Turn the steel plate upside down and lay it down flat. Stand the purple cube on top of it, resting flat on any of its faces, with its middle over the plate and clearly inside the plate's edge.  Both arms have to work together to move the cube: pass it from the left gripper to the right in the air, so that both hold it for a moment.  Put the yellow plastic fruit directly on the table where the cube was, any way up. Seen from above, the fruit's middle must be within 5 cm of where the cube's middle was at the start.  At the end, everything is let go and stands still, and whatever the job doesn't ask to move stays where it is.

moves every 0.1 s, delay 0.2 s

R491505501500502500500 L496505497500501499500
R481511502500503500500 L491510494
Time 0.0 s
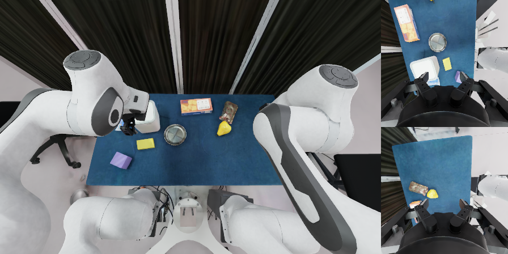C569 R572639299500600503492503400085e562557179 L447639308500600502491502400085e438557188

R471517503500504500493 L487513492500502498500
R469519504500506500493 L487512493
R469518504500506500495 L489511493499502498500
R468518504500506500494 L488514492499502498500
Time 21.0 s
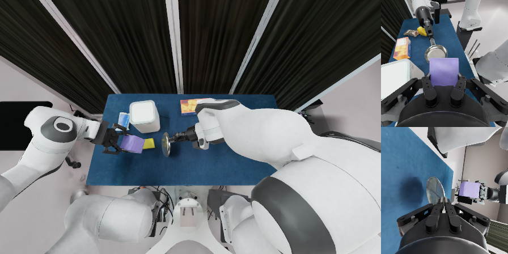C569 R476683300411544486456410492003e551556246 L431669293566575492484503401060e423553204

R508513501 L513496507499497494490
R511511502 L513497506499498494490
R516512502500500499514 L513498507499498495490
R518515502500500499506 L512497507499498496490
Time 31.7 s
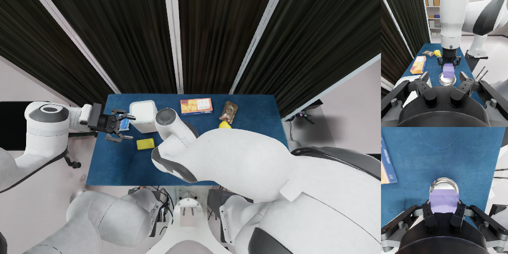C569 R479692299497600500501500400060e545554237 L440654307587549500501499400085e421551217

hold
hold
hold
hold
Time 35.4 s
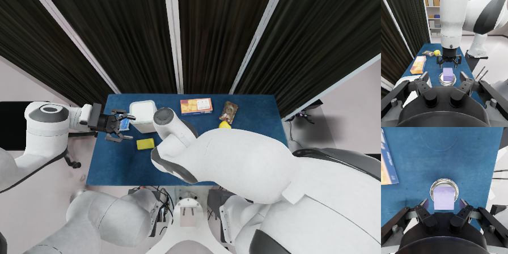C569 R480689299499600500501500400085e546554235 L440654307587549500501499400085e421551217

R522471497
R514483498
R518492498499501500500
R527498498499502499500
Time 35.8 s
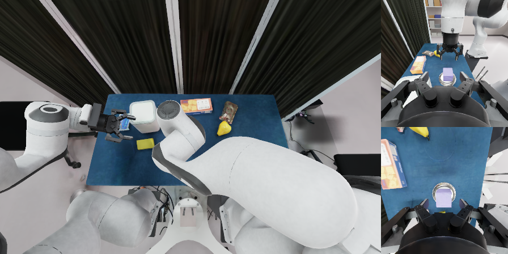C569 R487675299499600501500501400085e555550225 L440654307587549500501499400085e421551217

R538492498500502500500
R524491498
R522496496500501500500 L507502502500499502500
R526500497 L513504503499498503500
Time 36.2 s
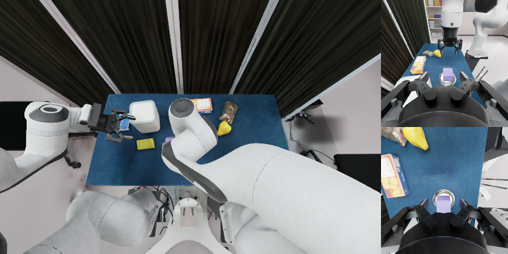C569 R497674298500600500497500400085e559549219 L440654307587549500501499400085e421551217

R538497497500502500500 L517505503498497504500
R526495498 L510503502499498502500
R523497497500501500500 L516504504498497505500
R527498498 L525507506496495507500
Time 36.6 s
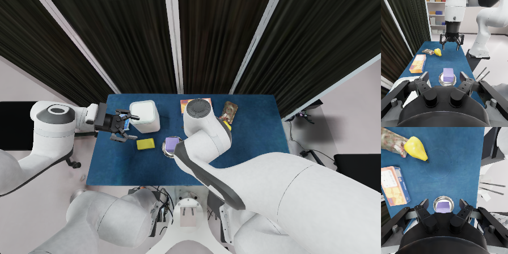C569 R509672297499600500495500400085e565549213 L445655307586552501503498400085e421551214

R539497498500502500500 L535510506496494509500
R526496498 L522507504498496505500
R522497497 L520506505498496505500
R527498498500501499500 L525506507497494507500
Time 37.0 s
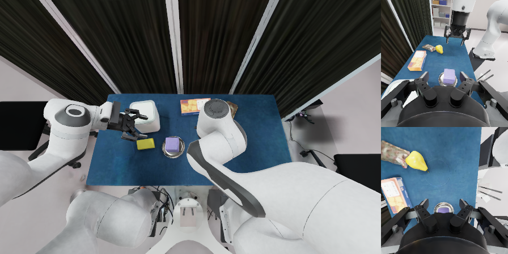C569 R520671296499600500492500400085e570549206 L454658309580560503509493401085e422552209

R539496497500502499500e507505476 L537510507496494510500
R526497498e503504481 L525507503498496506500
R522497498501501500500 L520506505498496505500
R526498498500502500500 L523507506497494506500
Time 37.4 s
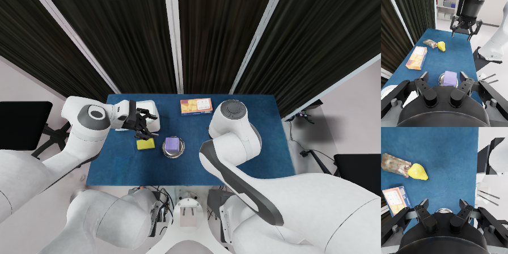C569 R532670295500600500491500400085e574550199 L465660311573568505516490402085e423552208

R539496496 L536511506496494510500
R526496497 L525508504497496506500
R522497498500501500500 L520507505497496506500
R528498498500502500500 L523508507496494507500
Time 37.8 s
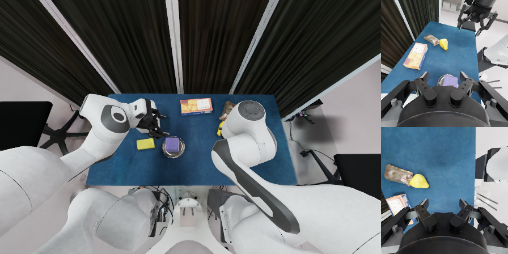C569 R543669293499600500488500401085e575552192 L476663313566575507524488404085e426551210

R540496497 L536511507496494510500
R526497497501501500500 L525508506497496506500
R522498497 L519507506497496505500
R528498498500501499500 L523507506497495506500
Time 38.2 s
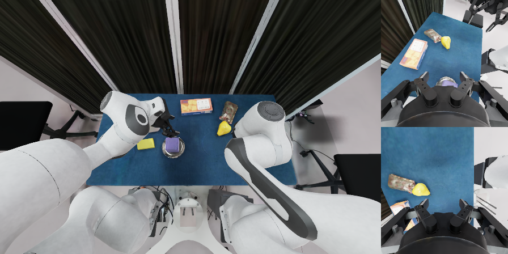C569 R555668292499600500486500401085e576554187 L487666315557582507532486406085e431550215

R539496497500502499500 L536511506496494510500
R526496498 L525508505497496507500
R522498498500501500500 L519507506497496506500
R528498497 L521507506496495507500
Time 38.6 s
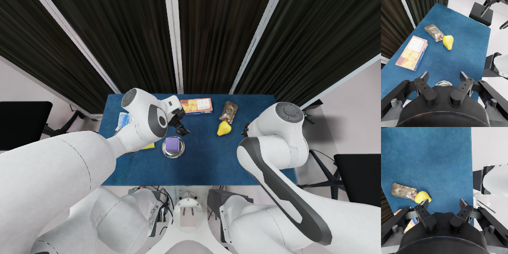C569 R567666291499600500484500401085e576556182 L498669317549587507539485409085e437549222

R540496496500502500500 L535511506496495510500
R526495498 L525508506497496506500
R522496499500501499500 L519507506497496506500
R528497498499502499500 L522508505496495507500
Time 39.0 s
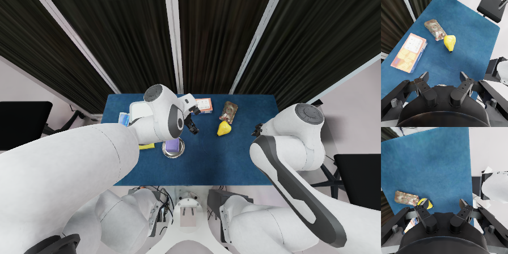C569 R579665290499600501481500402085e575557180 L510672319538592505547485413085e445549230

R540496496 L537510506496494510500
R527497498 L525509505497496506500
R523498499500501500500 L519507506497496506500
R528498498 L522507505496495507500
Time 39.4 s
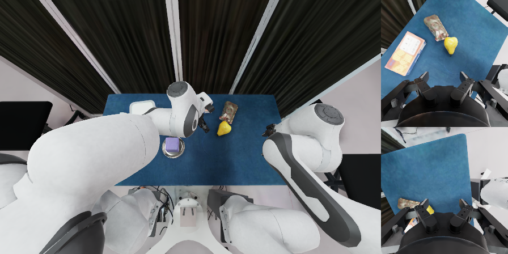C569 R590664289499600500479500402085e574557179 L519675320530595503554486417085e450550236

R541496497500502500500 L536510506496495510500
R527497498 L526509505497497506500
R520499499499501499500 L520508505497496506500
R523499499 L523507505496494507500
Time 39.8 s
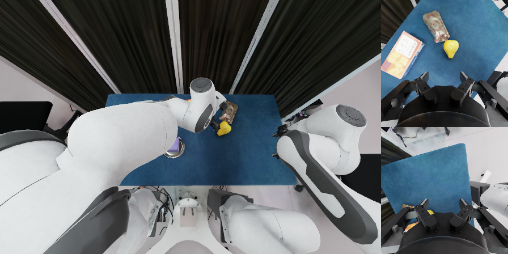C569 R601663288499600500477500403085e573557180 L529678322520598500561488421085e457553244

R534497498500502499500 L538510506495494510500
R522497499 L526508505497497506500
R511499499 L519507506497497506500
R508500500 L521507504496495507500
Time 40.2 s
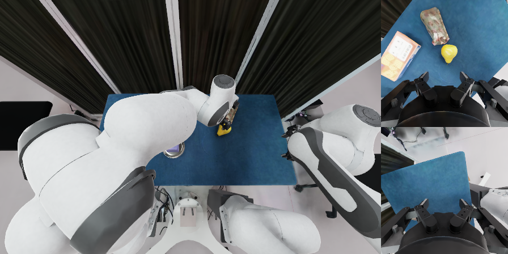C569 R611662287499600500475500403085e573556182 L540680324510599496567491426085e464558252

R515499499 L537511505495494510500
R512499500500501500500 L528509505497496506500e519520521
R505500500 L514512505497497505500e513517518
L508513503497496505500
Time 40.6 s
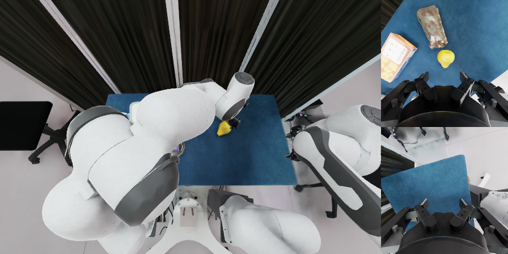C569 R615661287499600500475500403085e573555183 L551684326500600492573494431085e473564259

L516518501497497506500
L519517500498497505500
L509510502498497504500
L503505503498499502500
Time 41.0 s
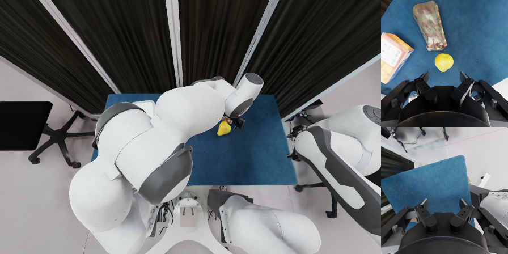C569 R615661287499600500475500403085e573555183 L556689327493599488576497435085e479571265

L503507500499500502500
L502509498499499502500
L502510499
L502509500499499501500
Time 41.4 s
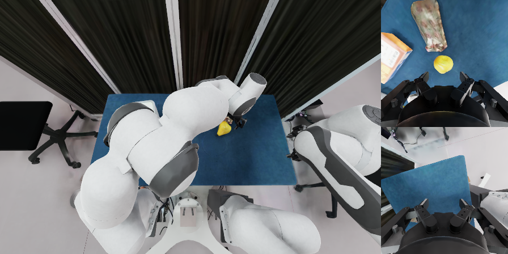C569 R615661287499600500475500403085e573555183 L557691327490599487578499437085e482575267

L502509500499499501500
L502509499498499502500
L502506499
L501503500
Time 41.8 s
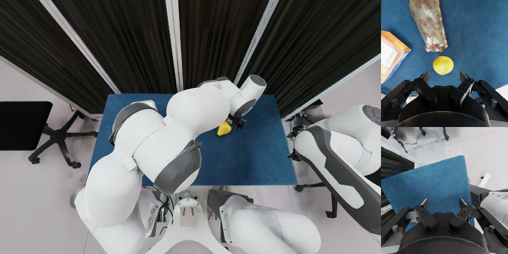C569 R615661287499600500475500403085e573555184 L557694327489598485579500438085e483577268

hold
L500502498
L501502498
L501502498
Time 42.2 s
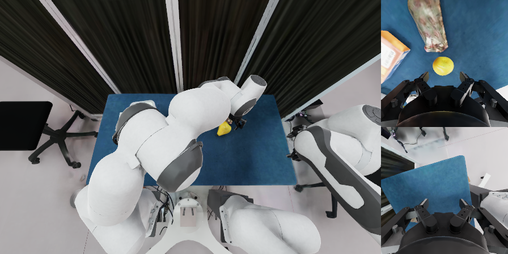C569 R615661287499600500475500403085e573555184 L558695328488598484579500439085e484578269

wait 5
L498509501500503499500
L496519502500506499500
L496526502501506500500
L498525501501504500500
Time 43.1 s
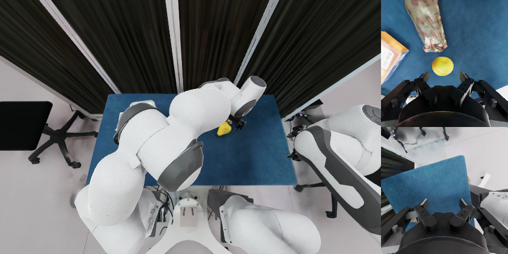C569 R615661287499600500475500403085e573555184 L557697328488598484577500436085e485579269

L500519500
L499517500
L499514501
L500510501
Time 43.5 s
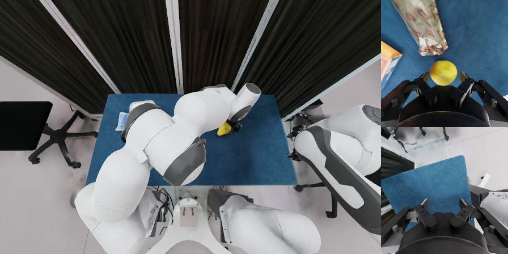C569 R615661287499600500475500403085e573555184 L557707328487598485574500433085e486583272

L500506501
L500504501
L500502501500500500465
L500500501500500500465
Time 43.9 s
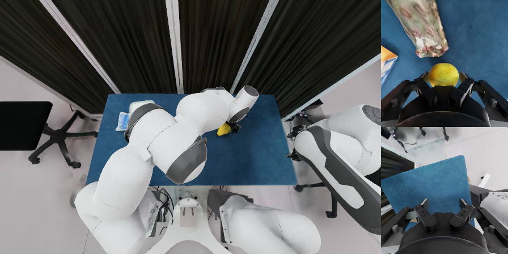C569 R615661287499600500475500403085e573555184 L556711328487598485574500433085e487585273

L500498501500500500469
L499498500500500501478
L499498499500500501482
L499498500500500500482
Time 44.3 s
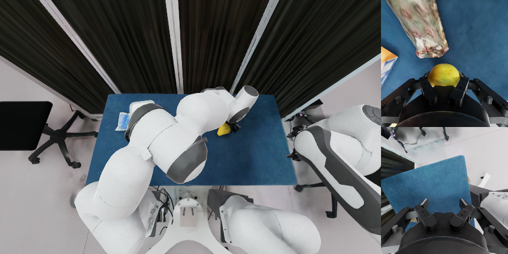C569 R615661287499600500475500403085e573555184 L557711328487598485574500433068e487585273

L499488500500500500482
L499479500
L497462498
L495453497
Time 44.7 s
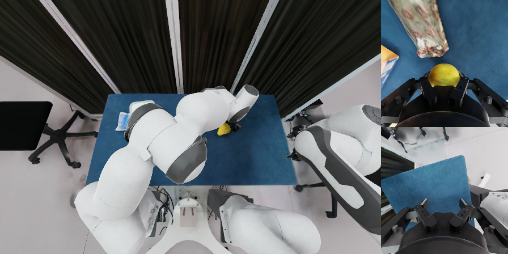C569 R615661287499600500475500403085e573555184 L557709328487598485574500433068e486584272

L489453496
L487458495
L489474495
L492483496
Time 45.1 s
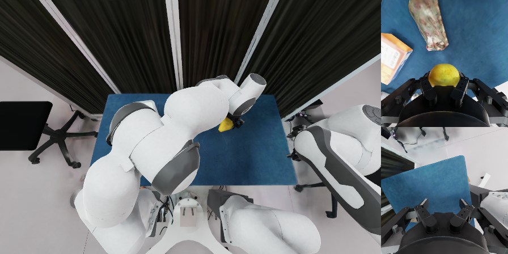C569 R615661287499600500475500403085e573555184 L554690328487598485574500433068e482575267

L496494497
L498498498
hold
hold
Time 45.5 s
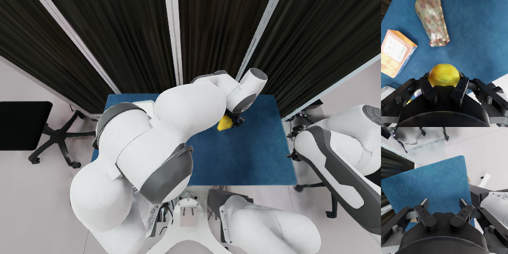C569 R615661287499600500475500403085e573555184 L552684327487598485574500433068e478571265

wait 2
L489498497500498500490
L478496495500496500490
L468495492501495500490
L466495491501494500490
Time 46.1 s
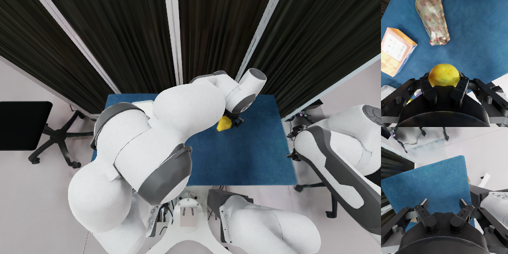C569 R615661287499600500475500403085e573555184 L549684326487598485576500435068e477569264

L466496490500493500490
L480498495500496499490
L480498496501496499490
L475497492500495500490
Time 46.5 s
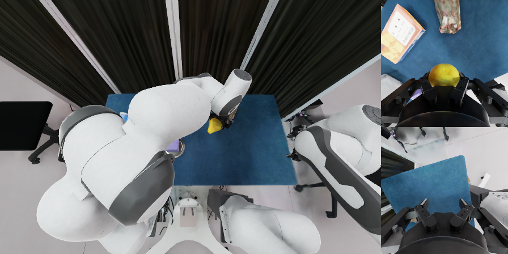C569 R615661287499600500475500403085e573555184 L536682322488598484581500441068e469562258

L464495490500493500490
L474495495501496500490
L478497494501496500490
L475498492500494500490
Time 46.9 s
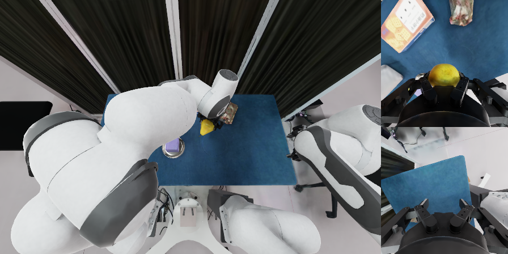C569 R615661287499600500475500403085e573555184 L524680320490598483585500448068e463557253

L464495492500493500490
L474495495500496499490
L479497494500496500490
L476498492500495500490
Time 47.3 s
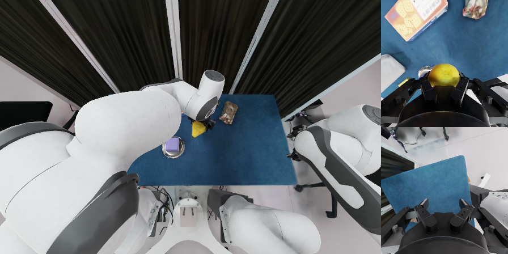C569 R615661287499600500475500403085e573555184 L513678317491598482589500455068e457554247

L464496491501494500490
L474495494501496499490
L478496494500496500490
L475497494500494500490
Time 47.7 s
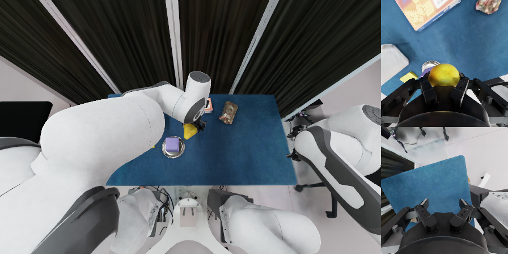C569 R615661287499600500475500403085e573555184 L501677314492598482592500462068e452551241

L464495492500493500490
L474495493501496500490
L478497493500496500490
L475499493500495500490
